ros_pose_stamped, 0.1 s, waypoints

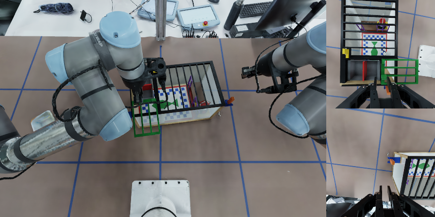R 526 -359 271, 31 4 -95, -13 99 0, 21. L 446 74 255, 0 1 -100, -99 -13 0, 34. Camera 186 -8 796, 35 -2 -94, -1 -100 1
right_pose: {position: {x: 0.5257, y: -0.3588, z: 0.2708}, orientation: {x: -0.063, y: 0.986, z: 0.011, w: 0.156}}
right_gripper: {position: 0.0209}
left_pose: {position: {x: 0.4463, y: 0.0740, z: 0.2548}, orientation: {x: -0.751, y: 0.660, z: 0.003, w: 0.001}}
left_gripper: {position: 0.0345}

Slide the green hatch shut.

right_pose: {position: {x: 0.5250, y: -0.3587, z: 0.2711}, orientation: {x: -0.063, y: 0.986, z: 0.012, w: 0.157}}
right_gripper: {position: 0.0210}
left_pose: {position: {x: 0.4413, y: 0.0741, z: 0.2298}, orientation: {x: -0.753, y: 0.658, z: 0.001, w: 0.001}}
left_gripper: {position: 0.0338}
